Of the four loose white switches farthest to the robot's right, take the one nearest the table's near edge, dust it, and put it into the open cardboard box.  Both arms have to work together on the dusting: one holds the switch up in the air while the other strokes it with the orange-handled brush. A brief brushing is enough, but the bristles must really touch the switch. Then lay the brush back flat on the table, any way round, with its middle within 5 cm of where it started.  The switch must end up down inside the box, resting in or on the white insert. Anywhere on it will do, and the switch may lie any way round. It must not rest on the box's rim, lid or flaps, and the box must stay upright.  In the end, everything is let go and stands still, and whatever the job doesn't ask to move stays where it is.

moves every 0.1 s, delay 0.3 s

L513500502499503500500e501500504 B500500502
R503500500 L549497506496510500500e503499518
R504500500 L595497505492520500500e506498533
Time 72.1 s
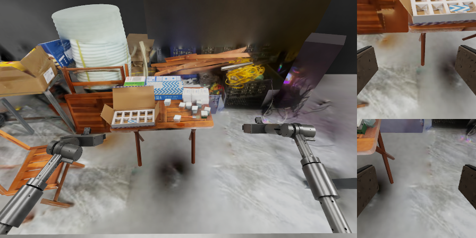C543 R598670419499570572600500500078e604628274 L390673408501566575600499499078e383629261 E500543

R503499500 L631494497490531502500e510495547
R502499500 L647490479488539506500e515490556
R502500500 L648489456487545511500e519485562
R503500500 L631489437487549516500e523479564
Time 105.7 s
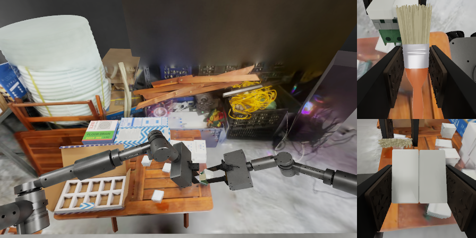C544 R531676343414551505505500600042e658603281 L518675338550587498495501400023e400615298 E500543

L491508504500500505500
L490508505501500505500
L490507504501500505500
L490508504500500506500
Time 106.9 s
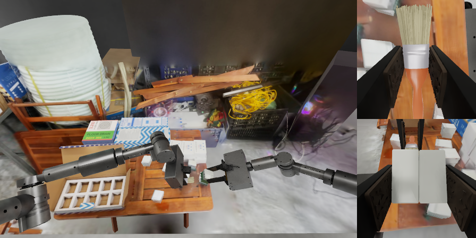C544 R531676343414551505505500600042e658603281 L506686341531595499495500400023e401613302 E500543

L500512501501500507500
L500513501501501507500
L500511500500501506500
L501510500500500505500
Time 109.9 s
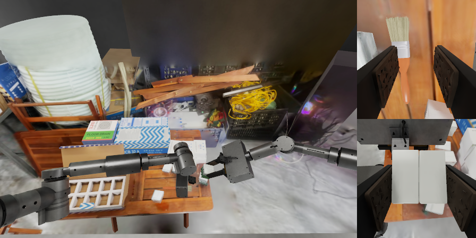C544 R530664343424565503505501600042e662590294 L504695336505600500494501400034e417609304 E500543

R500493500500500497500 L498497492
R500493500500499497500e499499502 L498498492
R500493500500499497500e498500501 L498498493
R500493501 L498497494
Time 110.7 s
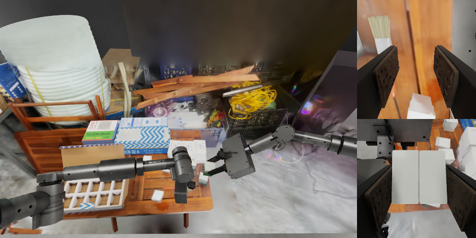C544 R530659343430571501503501600042e662586298 L503693330505600500494500400034e414611303 E500543

R500496501501499498500 L499498496
R501496500 L498499496
R500495500500500499500 L498499496
R500496500499500498500 L499498496
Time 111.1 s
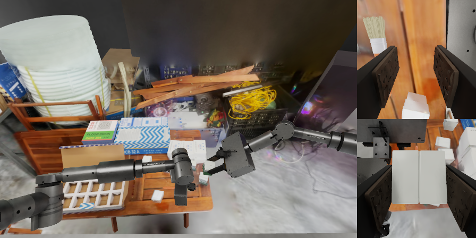C544 R530657343432573501503501600042e662584300 L503692327505600500494500400034e413611302 E500543

R500496500 L499498496
R500496501500500498500 L499498497
R501497500 L499498497
R500496500e499501500 L499498496
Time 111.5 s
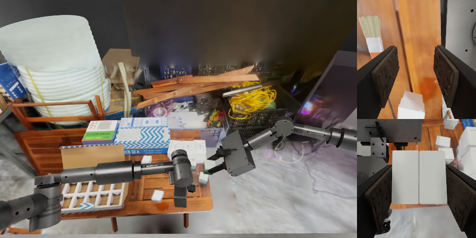C544 R530656343433575501503502600042e661583302 L503692326505600500494500400034e412612302 E500543

R500496500500500498500 L499499496
R500497500 L499499498
hold
hold
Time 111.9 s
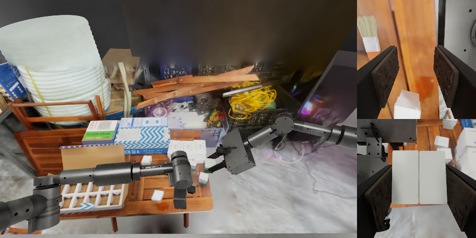C544 R531654343435576501503501600042e661582303 L503691324505600500494500400034e412612301 E500543

hold
L498499499e498500500
L493496496499499500500e492502498
L485493493498497499500e483505495
L477490490498496499500e474508492
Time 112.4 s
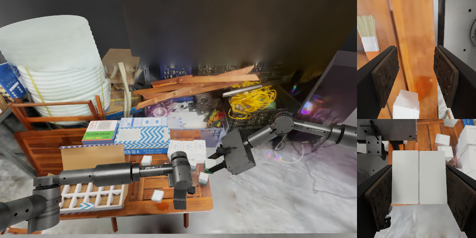C544 R531654343436577501503501600042e661582303 L502691324505600500494500400034e411612301 E500543

L469486487498495499500e468509489
L462483485497493498500e461510485
L456480484497492498500e457509481
L451476482498492499500e454507478
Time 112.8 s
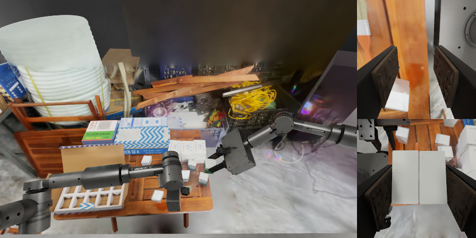C544 R531654343436577501503501600042e661582303 L495687320506600498498498400034e403615298 E500543

L446473480499492500500e453505474
L443471479500492500500e451502471
L442469479500491500500e451499469
L442467477500491500500e453496467
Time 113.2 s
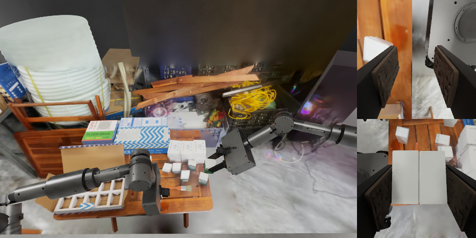C544 R531654343436577501503501600042e661582303 L476677313509600496509495401034e385618290 E500543

L443467477501492501500e456493467
L446468477502493501500e460490469
L452469478502493501500e465489471
L459472480501494502500e472489476
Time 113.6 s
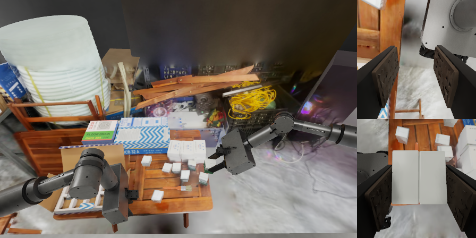C544 R531654343436577501503501600042e661582303 L452663303509600498522496403034e365618277 E500543

L468477483501496502500e479490480
L477482488501497501500e484492485
L486490493e489494490
L495496497e495497495
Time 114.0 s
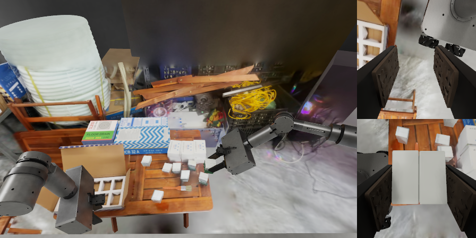C544 R531654343436577501503501600042e661582303 L433650295508600501531499405034e351614266 E500543

hold
hold
hold
hold
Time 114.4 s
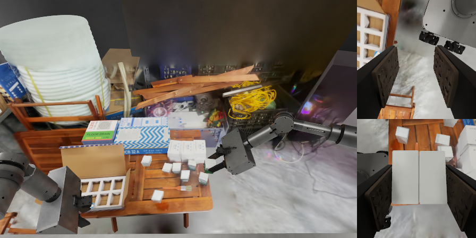C544 R531654343436577501503501600042e661582303 L428646292507600502533500406034e347612263 E500543

B501504500
B501509500
B501514500
B501518500
B501519500
B501519500
B501518500
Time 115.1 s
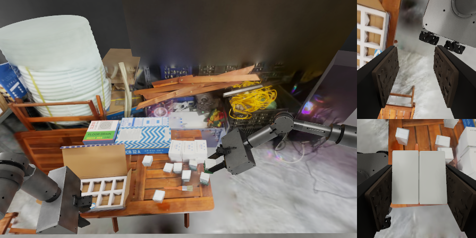C543 R528650343436577500502501600042e658577304 L426642292507600502534500406034e345608263 E500543

B501518500
B501518500
B501518500
B501519500
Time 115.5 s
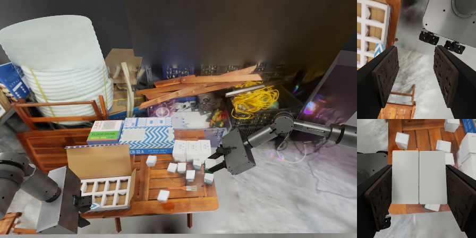C542 R530650345436577500502501600042e661578307 L428642294507600502534500406034e348608264 E500543

B501519500
B501519500
B501519500
B501518500
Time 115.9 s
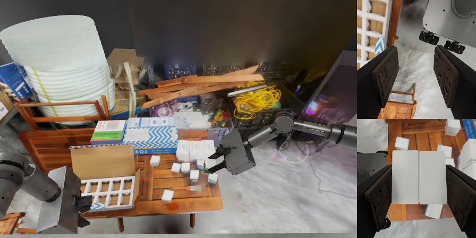C543 R535650346436577501503501600042e665578307 L432642296507600502533500406034e352608267 E500543

B501518500
B501518500
B501513500
B501508500
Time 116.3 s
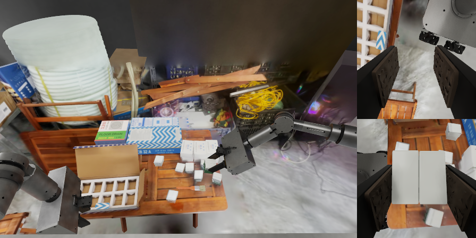C542 R531648347436577500502501600042e662576309 L429641295507600503534500406034e349606265 E500543

hold
hold
hold
hold
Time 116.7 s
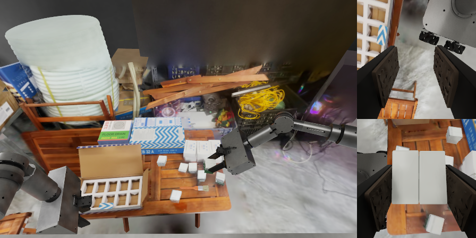C543 R531651344436577501503501600042e661578305 L428643294507600502533500406034e348609265 E500543

R495500503e496502502
R482502508500501501500e485507510
R464504514499501501500e471513520
R448506517498501500500e454517528
R433507516497502500500e440518532
R420507512498501499500e428516533
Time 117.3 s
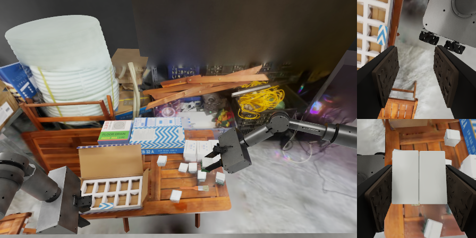C543 R526651347436577502504501600042e656580308 L428643294507600502533500406034e348609265 E500543

R413508505498500498500e418512530
R409508495498500497500e412507524
R410509486499500495500e409501517
R416509479501500494500e411497508
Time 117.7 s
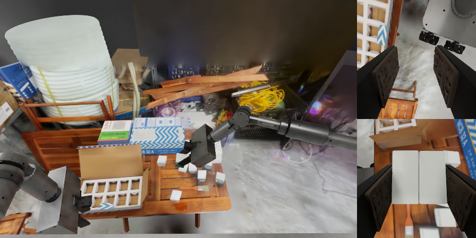C543 R497655354437578501507505600042e629587320 L428643294507600502533500406034e348609265 E500543

R425509474502499493500e418494499
R438509472503499493500e428492493
R450507471502500495500e443486498 Le501504502
R465505477502500496500e461482509 L499498499e504513506
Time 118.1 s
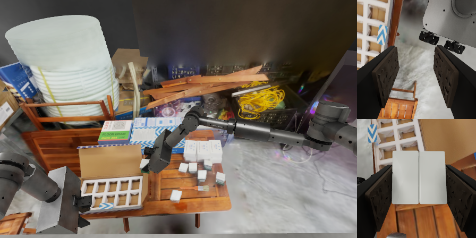C543 R461660349444583501510505599042e593589325 L428643294507600502534500406034e348608264 E500543

R480505485e479477520 Le504515507
R492502493e495472531 Le504515507
Re502470536 Le505515508
Re503470537 Le504515508
